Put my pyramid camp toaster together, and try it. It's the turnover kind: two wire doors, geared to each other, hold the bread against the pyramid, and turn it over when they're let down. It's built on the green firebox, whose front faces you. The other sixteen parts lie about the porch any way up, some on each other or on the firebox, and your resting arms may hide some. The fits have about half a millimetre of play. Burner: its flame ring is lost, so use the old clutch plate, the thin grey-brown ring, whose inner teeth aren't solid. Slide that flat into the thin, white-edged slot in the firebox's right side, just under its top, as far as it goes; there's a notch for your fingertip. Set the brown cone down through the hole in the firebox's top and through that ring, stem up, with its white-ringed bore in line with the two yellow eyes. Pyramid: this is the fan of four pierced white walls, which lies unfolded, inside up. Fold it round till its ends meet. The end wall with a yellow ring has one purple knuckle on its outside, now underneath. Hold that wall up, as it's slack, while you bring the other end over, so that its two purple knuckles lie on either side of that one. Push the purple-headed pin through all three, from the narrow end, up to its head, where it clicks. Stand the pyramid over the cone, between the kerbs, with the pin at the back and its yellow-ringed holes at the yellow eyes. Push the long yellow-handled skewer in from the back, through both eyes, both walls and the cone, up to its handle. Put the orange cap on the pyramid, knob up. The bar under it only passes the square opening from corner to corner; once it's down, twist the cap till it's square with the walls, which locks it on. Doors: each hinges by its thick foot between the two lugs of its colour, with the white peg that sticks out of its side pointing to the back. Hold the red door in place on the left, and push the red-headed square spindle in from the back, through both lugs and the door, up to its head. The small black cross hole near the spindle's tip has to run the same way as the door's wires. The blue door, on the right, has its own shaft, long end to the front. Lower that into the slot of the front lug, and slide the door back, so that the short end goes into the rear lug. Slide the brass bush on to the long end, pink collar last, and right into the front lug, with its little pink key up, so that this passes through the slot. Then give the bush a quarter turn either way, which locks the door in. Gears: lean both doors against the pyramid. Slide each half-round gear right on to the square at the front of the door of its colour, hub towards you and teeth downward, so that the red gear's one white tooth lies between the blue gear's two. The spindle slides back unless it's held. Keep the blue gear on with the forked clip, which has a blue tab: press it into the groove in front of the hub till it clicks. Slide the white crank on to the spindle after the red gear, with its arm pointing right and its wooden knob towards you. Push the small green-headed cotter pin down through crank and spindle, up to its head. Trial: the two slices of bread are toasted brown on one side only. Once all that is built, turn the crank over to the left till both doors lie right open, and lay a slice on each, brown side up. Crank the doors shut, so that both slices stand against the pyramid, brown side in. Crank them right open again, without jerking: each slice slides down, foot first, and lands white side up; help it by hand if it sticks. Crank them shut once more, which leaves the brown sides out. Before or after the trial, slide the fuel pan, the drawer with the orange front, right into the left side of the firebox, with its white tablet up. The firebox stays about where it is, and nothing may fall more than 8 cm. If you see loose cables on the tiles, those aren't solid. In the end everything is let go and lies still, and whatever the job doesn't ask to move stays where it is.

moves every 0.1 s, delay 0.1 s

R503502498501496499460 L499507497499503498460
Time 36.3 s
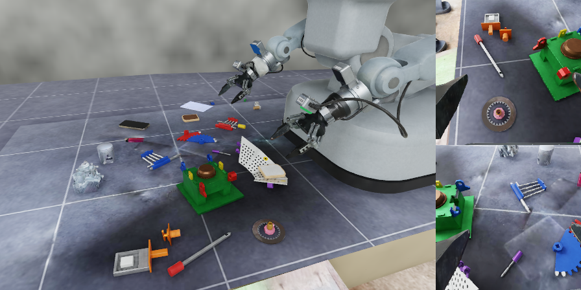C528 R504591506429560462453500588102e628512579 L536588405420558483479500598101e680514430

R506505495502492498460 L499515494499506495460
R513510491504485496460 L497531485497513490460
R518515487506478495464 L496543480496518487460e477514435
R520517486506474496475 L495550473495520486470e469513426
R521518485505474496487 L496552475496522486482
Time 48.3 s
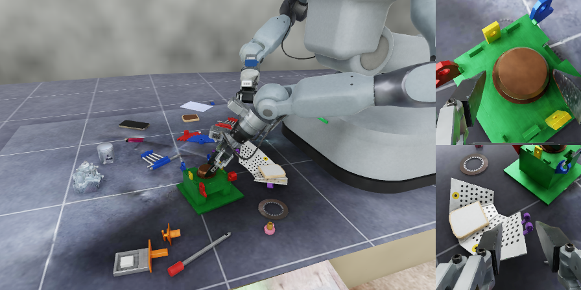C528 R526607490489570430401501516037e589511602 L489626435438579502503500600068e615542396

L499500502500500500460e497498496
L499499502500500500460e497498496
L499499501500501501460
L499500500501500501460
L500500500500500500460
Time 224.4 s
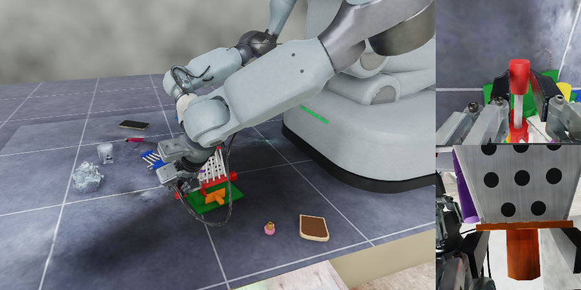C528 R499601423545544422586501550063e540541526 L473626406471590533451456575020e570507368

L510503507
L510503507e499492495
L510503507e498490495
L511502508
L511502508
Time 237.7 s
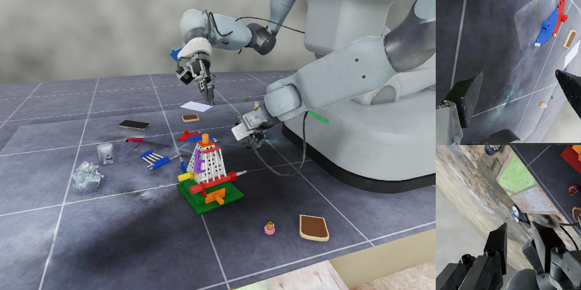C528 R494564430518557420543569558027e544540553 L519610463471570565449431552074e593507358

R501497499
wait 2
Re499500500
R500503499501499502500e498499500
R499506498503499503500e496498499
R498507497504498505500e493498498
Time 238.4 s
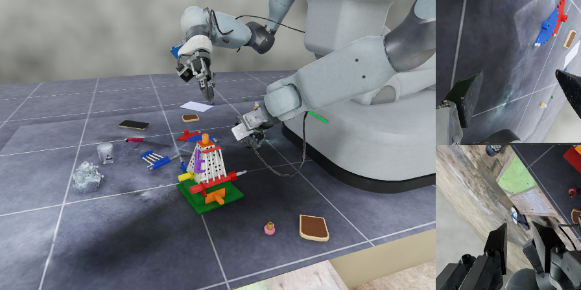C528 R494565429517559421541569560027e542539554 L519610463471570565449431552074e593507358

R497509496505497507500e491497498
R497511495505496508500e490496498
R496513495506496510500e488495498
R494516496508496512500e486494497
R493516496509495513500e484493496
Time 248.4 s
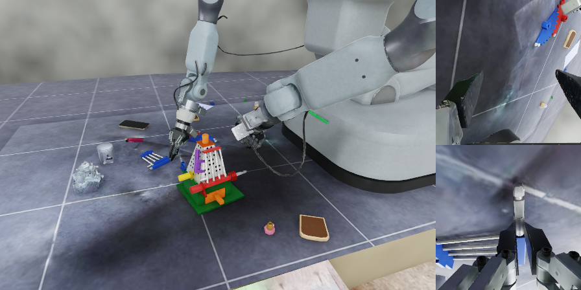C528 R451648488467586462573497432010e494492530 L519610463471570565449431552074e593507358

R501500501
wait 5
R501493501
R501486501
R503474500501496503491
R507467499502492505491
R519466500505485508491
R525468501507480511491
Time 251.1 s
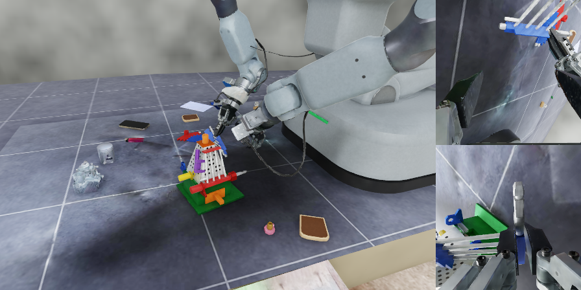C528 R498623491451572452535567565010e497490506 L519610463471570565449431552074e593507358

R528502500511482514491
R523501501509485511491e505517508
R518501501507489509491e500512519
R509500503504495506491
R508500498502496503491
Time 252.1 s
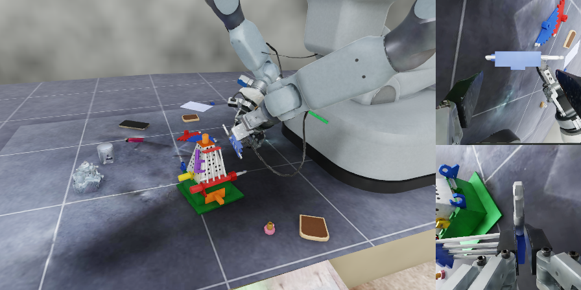C528 R510623492449569449503560580010e499499510 L519610463471570565449431552074e592507359

hold
L497506504501501500500
L494510508502501500500
L494512507502501500500
L497510504
L499509503
L500507505
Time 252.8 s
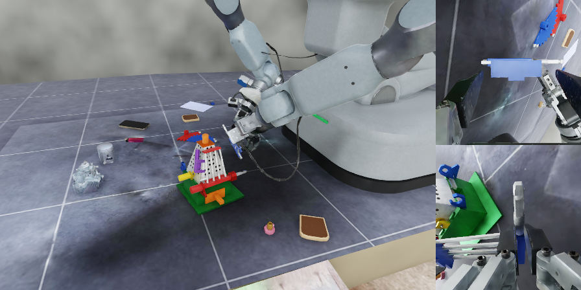C528 R509623492448569449503560580010e499499510 L516613467472568568450429550074e590510361

L500507505
L500506503
L500506503
L500507504
L501505503500500500460
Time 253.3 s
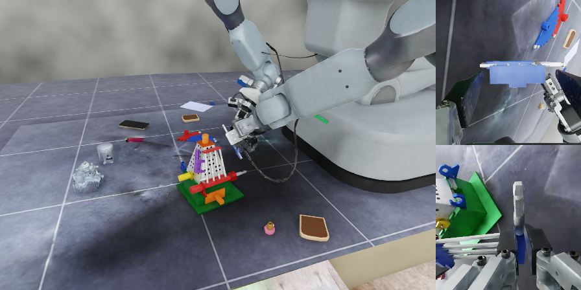C528 R509623492448569449503560580010e499499510 L515616469472568568450429550074e588512363

L502503501500500500460
L502502500500500500460
L502501500500500500460
L502501500500500500460
L502501500500500500460
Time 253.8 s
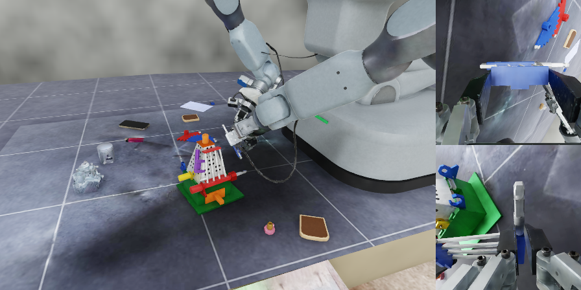C528 R509623492448569450503560580010e499499510 L515616469472568568451429550056e588512364

hold
hold
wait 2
R500500499500500500518
R500500499500500500518
R500500499500500500514
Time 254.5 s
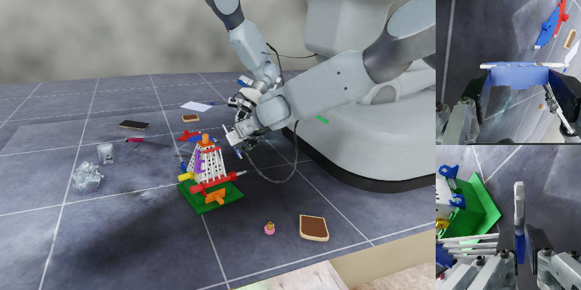C528 R510623492449569449503560580022e499499510 L515617469472568568450429550056e588512364

hold
hold
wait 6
R503495505
R507489508
R514482514500501499500
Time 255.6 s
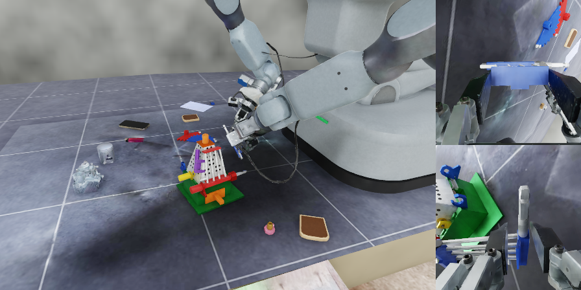C528 R510621493448569449503561580025e499498511 L515617469472568568450429550056e588513364

R519477517500502498500
R512482514499511494500
R504488508497519490500
R497491499495522489500e487481532 L496491505
R496493499495522489500e487481535 L492482511499501501490
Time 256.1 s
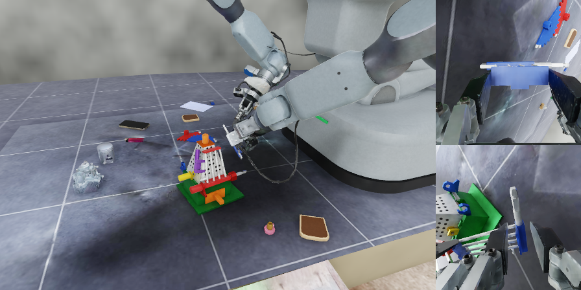C528 R514614498446574459527561574025e496493515 L516616469472569567450430551056e586512364

R493493499495524490500 L480470517496507506490
R494493497495524490500 L473464520493512510490
R494493496495525490540 L469470515491517513490
R493493497496526491540 L471480508489520514490
R493492496496527492540 L473492499488521514490e473492509
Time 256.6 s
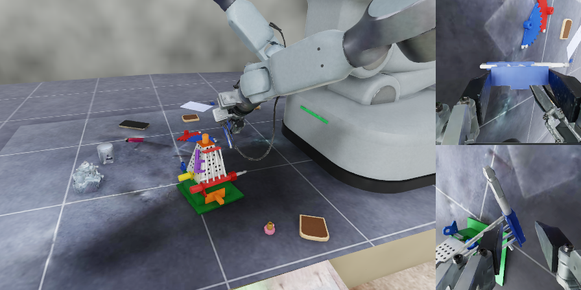C528 R510611499445581479566557549055e492485527 L503603476475573564476432569056e576508365

R493492495496529493540e497488508 L475496495488521514490e475491509
R492491495496530493535e497487503 L475498492488520514490
R491491492496528494522 L475498491488521514490
R490491494496529493508 L479501489489522512490
R490492494496530493500e497484508 L479501486489523512490
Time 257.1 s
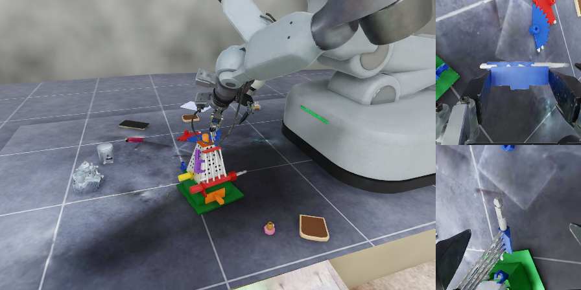C528 R507608500452588504588547504101e490479534 L492601473480580556523448582056e563500369

R487491494496529493500e497481507 L479500483488523511490e467466509
R487492493496528493500 L481499482488523511490e466461510
R486492495495529492500 L481496477488523511490
R487492495494529492500 L484494474489523510490
R486491496494529492500 L486491474490523509490
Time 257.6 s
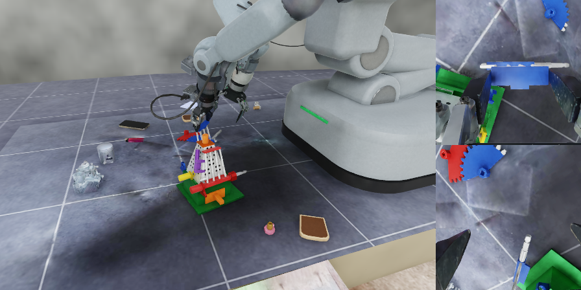C528 R504605499474595518583532454101e490472542 L484599464486587547565473571056e550485373

R487492496494528491500e502486521 L488490473491522509490e481459508
R486492496494529490500e503486521 L496493471493516506490e489463503
R483492497494528491500 L503497468494510504490
R484492497493528490500 L507500476497505502490
R486492498493528489500 L507500485
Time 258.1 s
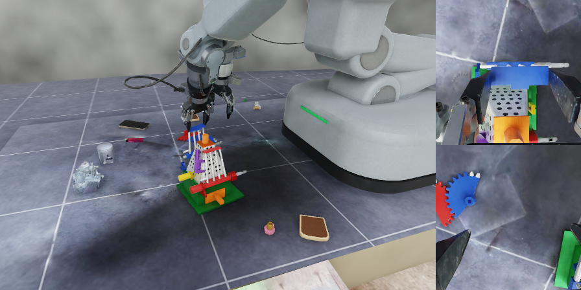C528 R500601498503599515553511416101e492468554 L483596451488591541583487554056e545472374

R485492498493527489500 L504500495
R485493498493527489500 L502501498e495490504
R485493498492527488500e508495520 Le493489506
R486493499491527488500e508496519 L500501498
R484493502492526488500
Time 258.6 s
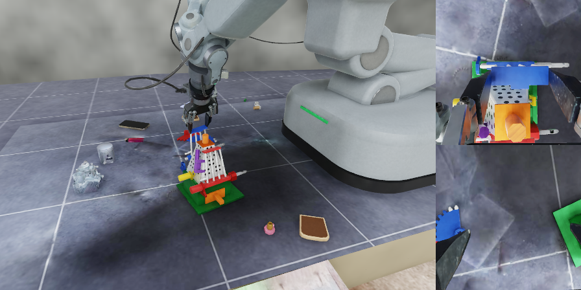C528 R496597495528596493507490401101e496467566 L484596449488590541583487554056e545469373

R486493502491526487500
R486494500490526487500
R486494501490525486500 Le495493505
R487494501490524486500 Le495492505
R486494502489525487500 L499500497
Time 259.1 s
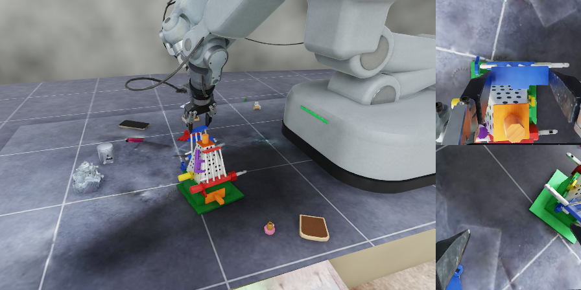C528 R491592494542582460459478412101e501470576 L484596450488590541583486554056e544467374

R487494502488525486500 L500501498
R487494502488524485500
R487495502489522486500
R488496503489522487500
R490496503489521487500e517522515 Le497495504
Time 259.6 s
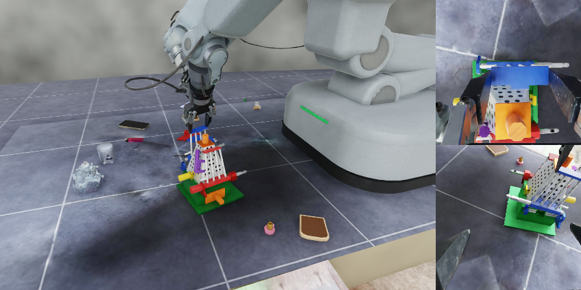C528 R485587492536558427421478443101e507477582 L484596449488591541583487554056e544466375

R491496504489519487500e522528517 Le496494504
R491495501489518488500
R491495501489518488500
R494496502491514490500e517520510
R495498503493511492500
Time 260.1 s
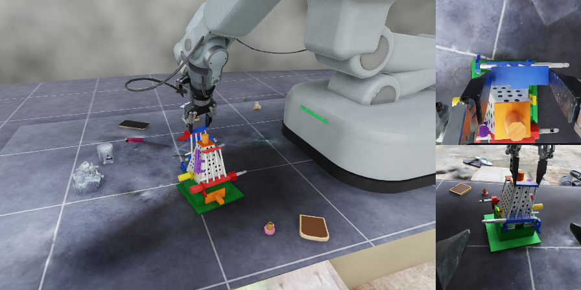C528 R481584491521536409404490474101e515487588 L484596449488591541583487554056e543465375

R495498501495508495500
R499500501497504497500
hold
Re506504503
Re505503503
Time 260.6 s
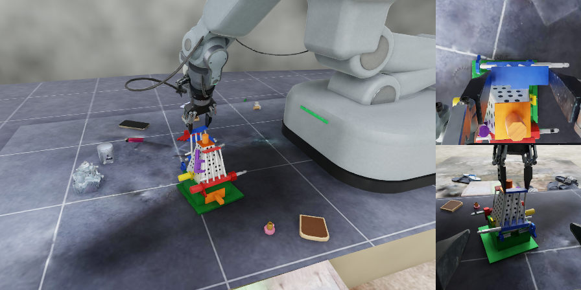C528 R480583491515530406402494482101e518491590 L484596449488591541583487554056e543465375

hold
R500501502
R500501502
R500501502
R500501502
R500501502
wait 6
L499502499500500499490
L498505499
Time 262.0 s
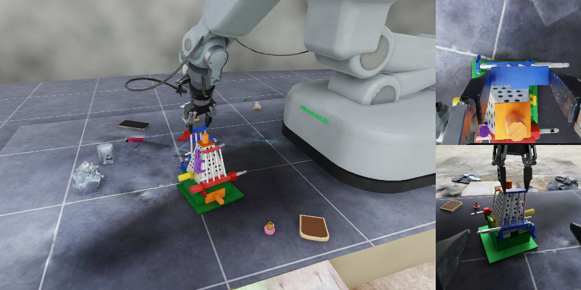C528 R480583491515530406402494482101e519491590 L484596449488591541583487554056e543465376

L497507499500500498490
L499506498
L497504497
L500505498499499502490
L503506501498500504490
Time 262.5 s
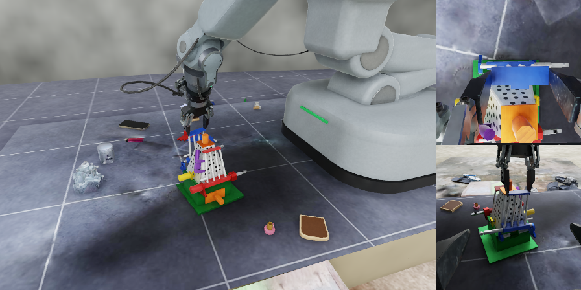C528 R480583491515530406402494482101e519491590 L482598449489591540583486554056e542466377

L505506501497500504490
L504505500498500503490
L504506499498500503490
L504507500498500504490
L500500500500500500490
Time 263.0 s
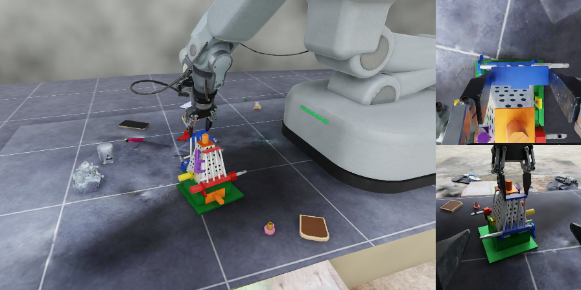C528 R480583491515530406402494482101e519491590 L484601450483591537584494554056e542467376

L500500500500500500490
hold
hold
hold
hold
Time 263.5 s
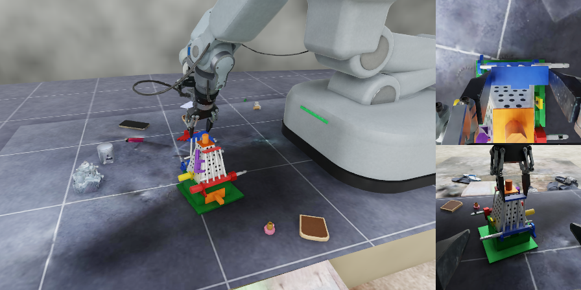C528 R480583491515530406402494482101e519491590 L484601450483591537584494554056e542467376

L498491498503500496490
L496481496505499491490
L496484497504499493490
L496493500
hold
hold
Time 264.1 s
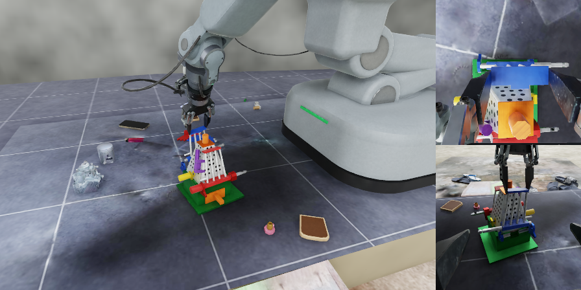C528 R480583491515530406402494482101e519491590 L483596449490591541583485554056e542465376

L500502501
L500505501
L501508501501499501490
L502506501
L501504499
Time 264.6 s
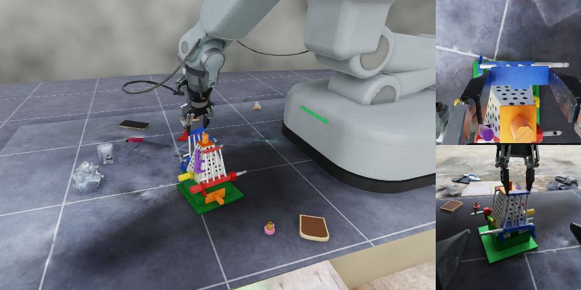C528 R480583491515530406402494482101e519491590 L483598449488590541583486555056e542466376

L498502498
L500503499499500501490
L502505501497500504490
L504506502496500505490
L504505500497500504490
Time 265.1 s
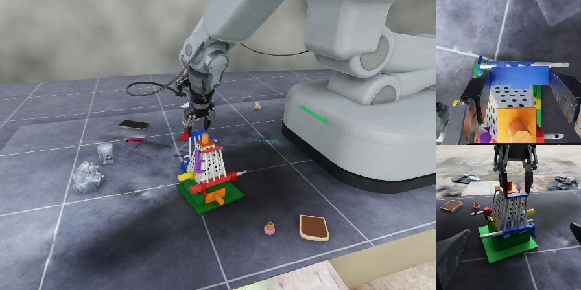C528 R480583491515530406402494482101e519491590 L483599450485591539583490555056e542467376

L500500500500500500490
L500500500500500500490
hold
hold
hold
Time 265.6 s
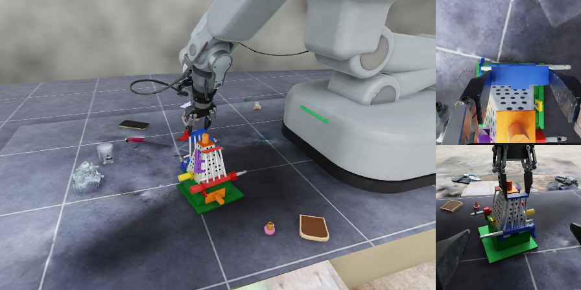C528 R480583491515530406402494482101e519491590 L483599450483591539583492555056e543467376

hold
L501494497501500496490
L502487494503500493490
L501489496503500495490
L498496496
hold
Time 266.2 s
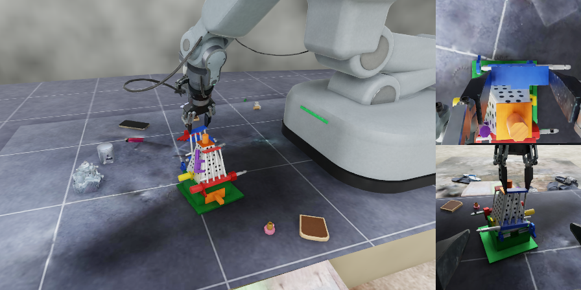C528 R480583491515530406402494482101e519491590 L483596449489590541583486554056e543466375

hold
L500503500
L499506500501500502490
L499508499501499503490
L502506499
L501504499
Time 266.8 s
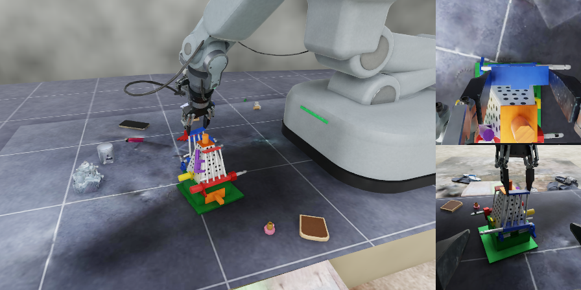C528 R480583491515530406402494482101e519491590 L483598449486590542583487555056e543467375

L498502498
L500504499499500502490
L502506501497500504490
L504507501497500505490
L503505500498500504490
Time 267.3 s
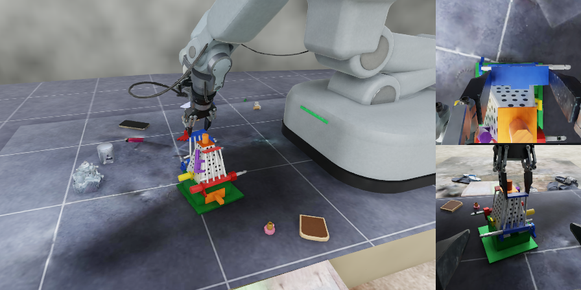C528 R480583491515530406402494482101e519491590 L483599450482590540583492555056e544468375

L503505500498500503490
L503506500497500503490
L504507501497500504490
L503505501498500503490
L503503500
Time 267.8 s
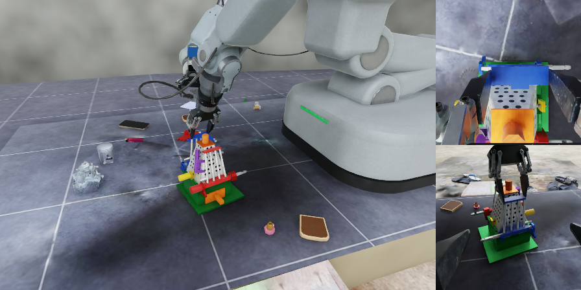C528 R480583491515530406402494482101e519491590 L484602450477590537583499555056e544469374

L502502500
L502501500
L502501500
L501501500
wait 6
L500501499
L499501498
L499500498
L498500498
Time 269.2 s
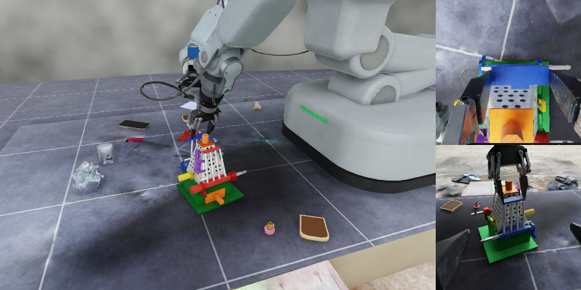C528 R480583491515530406402494482101e519491590 L485602450477590537583499555056e544469374

L496500497
L493500495
L492500494
L494500495
L498500496
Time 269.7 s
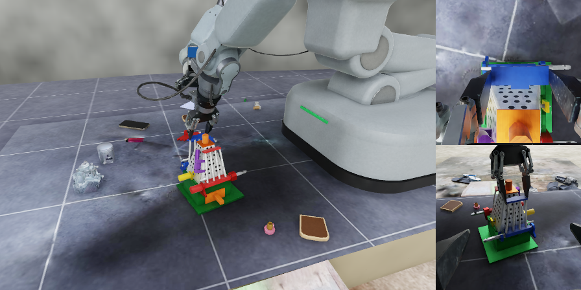C528 R480583491515530406402494482101e519491590 L483602449477590537583498555056e544469374

L499500498
L499500498
L499500498
L499500498
L499500498
L500500498
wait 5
L500500499500500501514
L500500500500500500512
L500500500500500500510
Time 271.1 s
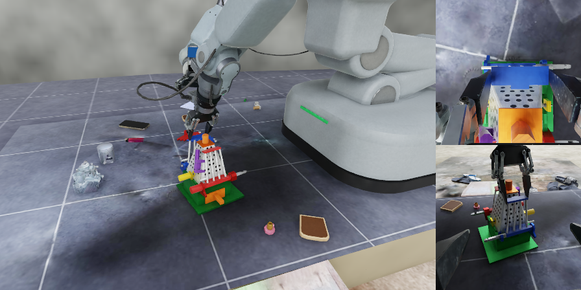C528 R480583491515530406402494482101e519491590 L483603448477590536583499555064e544469374

L499499503
L500499504
L500499504
L500499504
L500499504
L500499504
L500499504
L500499503
L500499502
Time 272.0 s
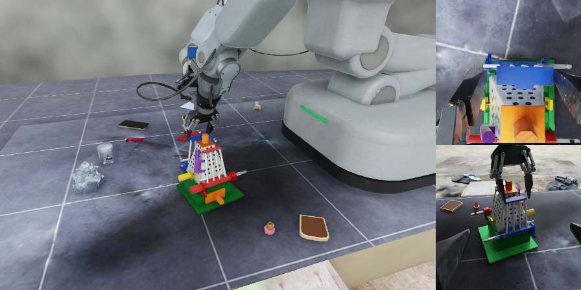C528 R480583491515530406402494482101e519491590 L483602448477590536583499555066e544469374

hold
hold
hold
L502494499
L503488496
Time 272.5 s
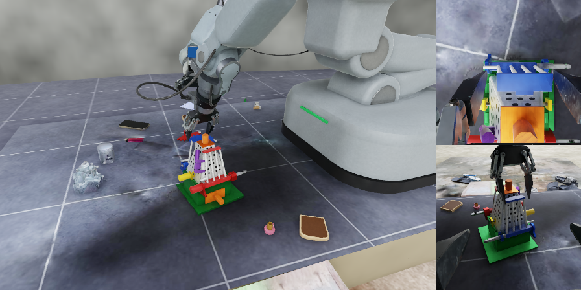C528 R480583491515530406402494482101e519491590 L483602448477590537584499555066e545468373

L506482493
L509478493
L520484501
L528492508500502500500
L544498500499505499500
